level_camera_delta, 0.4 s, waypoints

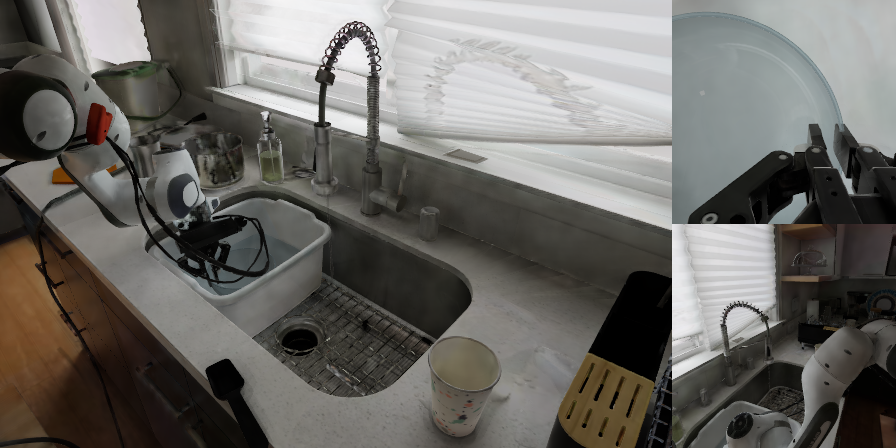R -325 694 869, 14 99 -7, -85 8 -52, 11. Camera 549, -1 52 85, 100 2 0

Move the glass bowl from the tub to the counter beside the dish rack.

R500439500505500493489
